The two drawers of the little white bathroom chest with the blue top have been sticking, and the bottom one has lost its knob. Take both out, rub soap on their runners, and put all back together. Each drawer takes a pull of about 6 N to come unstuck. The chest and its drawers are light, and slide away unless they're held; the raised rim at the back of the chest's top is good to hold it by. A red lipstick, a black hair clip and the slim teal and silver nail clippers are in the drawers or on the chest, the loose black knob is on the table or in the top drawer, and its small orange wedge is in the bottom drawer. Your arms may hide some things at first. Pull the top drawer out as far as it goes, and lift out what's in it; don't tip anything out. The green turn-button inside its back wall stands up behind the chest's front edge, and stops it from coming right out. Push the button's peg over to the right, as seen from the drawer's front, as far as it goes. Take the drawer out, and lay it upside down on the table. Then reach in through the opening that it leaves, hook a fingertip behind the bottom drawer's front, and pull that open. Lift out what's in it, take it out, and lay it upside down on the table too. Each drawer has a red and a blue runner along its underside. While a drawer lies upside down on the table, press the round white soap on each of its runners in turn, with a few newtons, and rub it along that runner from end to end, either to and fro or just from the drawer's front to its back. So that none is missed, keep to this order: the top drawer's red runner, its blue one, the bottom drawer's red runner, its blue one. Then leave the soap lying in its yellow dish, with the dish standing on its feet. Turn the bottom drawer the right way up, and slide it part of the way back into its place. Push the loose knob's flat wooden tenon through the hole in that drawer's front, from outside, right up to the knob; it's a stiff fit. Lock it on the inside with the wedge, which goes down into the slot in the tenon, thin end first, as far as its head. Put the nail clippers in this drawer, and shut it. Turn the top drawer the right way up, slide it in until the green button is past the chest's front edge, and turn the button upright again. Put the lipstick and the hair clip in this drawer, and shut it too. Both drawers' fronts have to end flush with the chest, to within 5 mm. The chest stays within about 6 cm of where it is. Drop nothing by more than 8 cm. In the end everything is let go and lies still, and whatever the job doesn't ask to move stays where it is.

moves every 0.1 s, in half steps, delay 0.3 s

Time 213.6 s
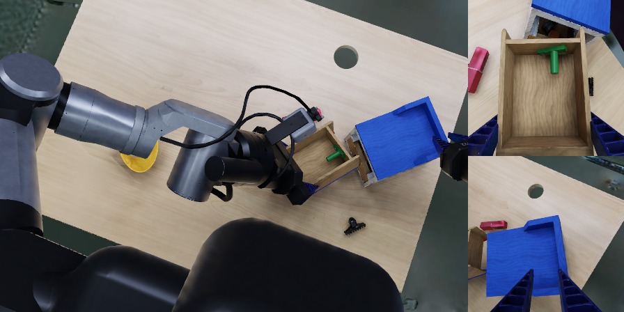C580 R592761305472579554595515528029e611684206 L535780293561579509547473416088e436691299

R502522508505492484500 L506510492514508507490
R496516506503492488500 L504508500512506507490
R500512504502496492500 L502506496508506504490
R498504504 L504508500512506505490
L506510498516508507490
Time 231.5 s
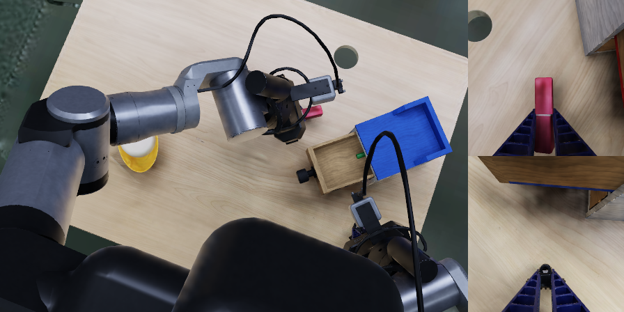C580 R561799268480588542590500543013e593702186 L536794321550586511523499403020e449700292

L502438462496508496490
L502440456496508496490
L516452453496508498490
L529464445496508498490
L537466444496508496490
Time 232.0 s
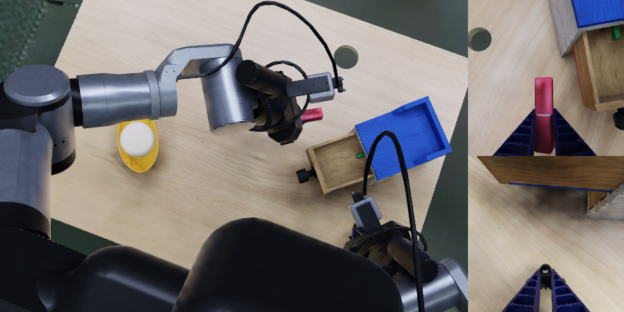C580 R561799268480588542590500543013e593702186 L534776314552585504516494401020e441695297

L543474446496508496490
L548480450496508498490
L544484454496506498490
L532490469
L523504477500504500490
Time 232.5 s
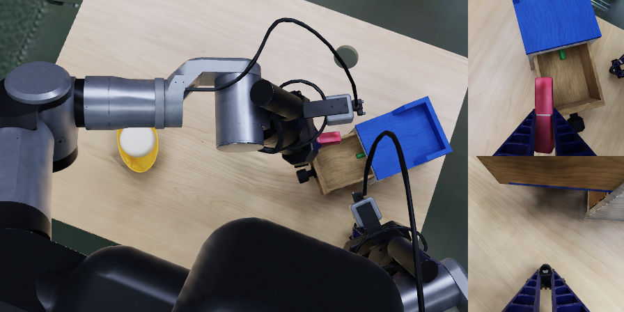C580 R561799268480588542590500543013e593702186 L543770301554584498510490401020e443695297

L523512481498506498490
L519514485
L513512489498502500490
L513508489
L512508493500502500490
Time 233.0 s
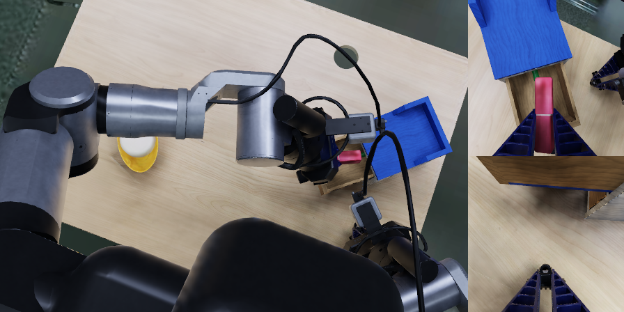C580 R561799268480588542590500543013e593702186 L549770296555583494507489401020e449696296

L512506491500504498490
L510508490
L510508490498502500490
L508506492
hold
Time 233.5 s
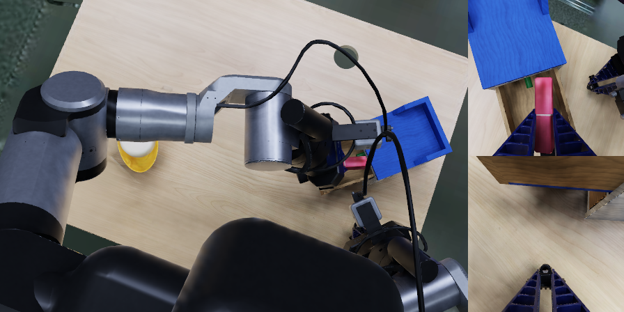C580 R561799268480588542590500543013e593702186 L552772293555583493505488401020e452697295

hold
hold
hold
hold
hold
hold
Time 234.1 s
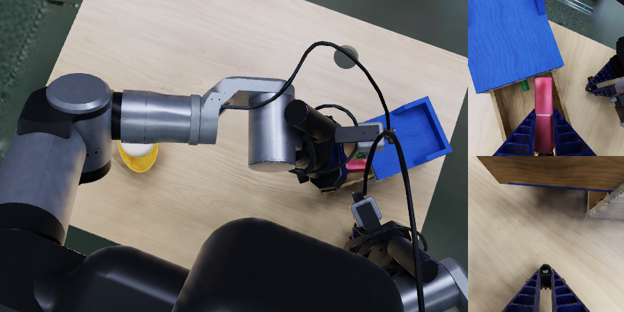C580 R561799268480588542590500543013e593702186 L553773293555583492504487401020e453698294

L502514500
L504530502
L500532500
L496526500
L498520498
L498522498
L504524500
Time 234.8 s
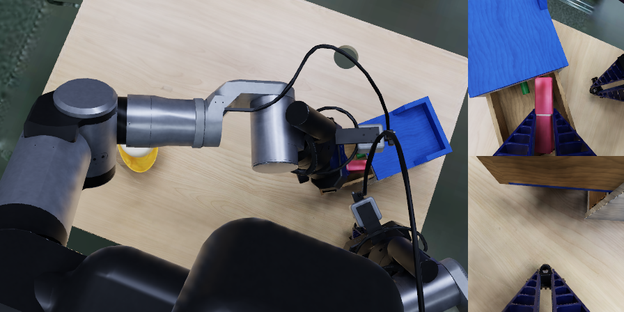C580 R561799268480588542590500543013e593702186 L554779293556583492504488401020e455699292

L510526504
L506516502500500502514
L500506502500500502507
hold
hold
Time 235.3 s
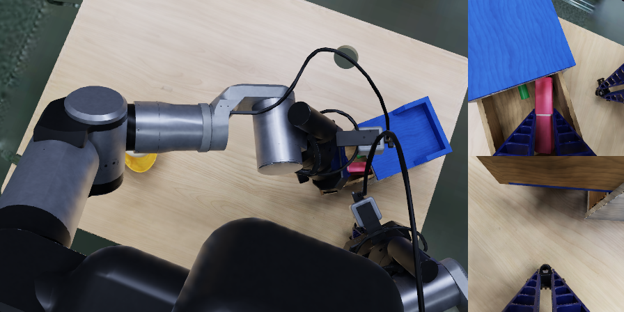C580 R561799268480588542590500543013e593702186 L555783293555583492504487401023e457700291

hold
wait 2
R502470500500506502490 L490486502
R506440498500510502490 L482474503
R504428500500512504490 L480466507
R502452500500508502490 L488478503
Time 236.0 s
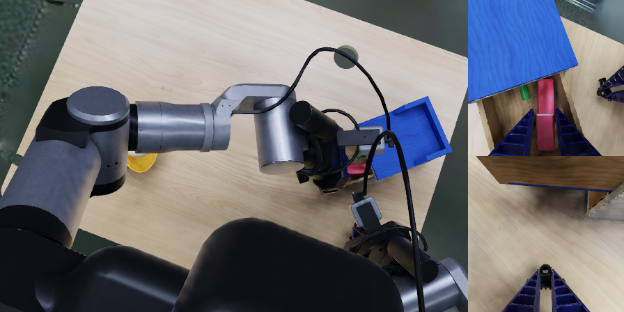C580 R561797267481589542591501541013e594701186 L554783293555583491504487401026e457700291

R501458522502506502490 L488478503
R502452540500510502490 L482472503
R505442554502512502490 L478466505
R500462538504508502490 L488478503
R490472542502508502490 L471494513502494498500
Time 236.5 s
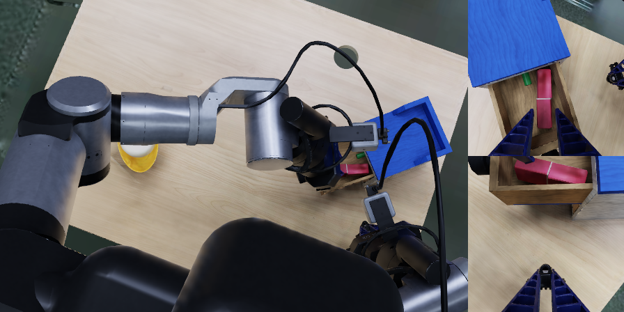C580 R563783270483589543595503531013e596699185 L550776294554583491504487401026e451698294

R479472553500510504490 L447500521504488498500
R477464571504510504490 L437502527506486500500
R486478545502508502490 L463500514504492500500
R478484543500508502490 L463500514502492498500
R468486550500510502490 L449500522504488498500
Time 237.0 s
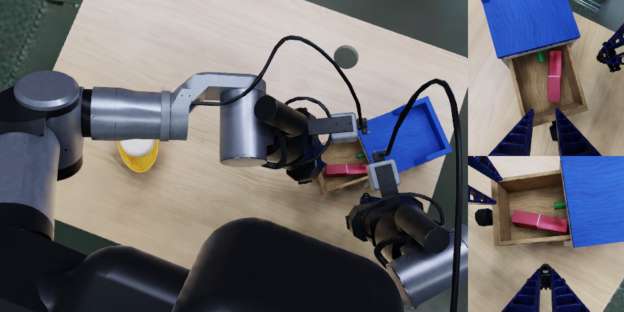C580 R559773283484588545597506522013e594703195 L539774298555583498511490401026e439697295

R457480562502510502490 L437504527506486500500
R472490539500506502490 L461500514504492498500
R474508537500508502490 L457500518504490498500
R474526541498512502490 L445498523504488498500
R468524543500510504490 L439502525504488500500
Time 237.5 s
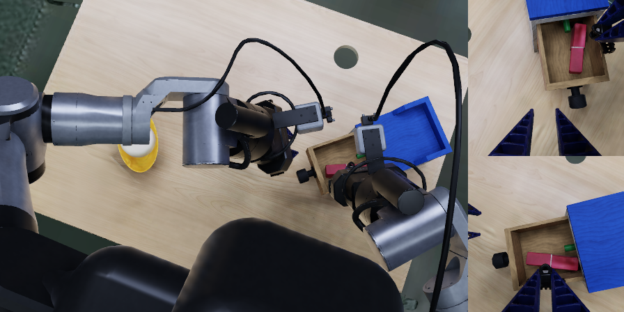C580 R552770294486587547599508514013e588708206 L528774303555583506519494402026e428696293

R483516527500508502490 L465500514504492500500
R493506512 L473500511502494500500
R498502504 L471500513502492498500
L467500516504492500500
L476500509
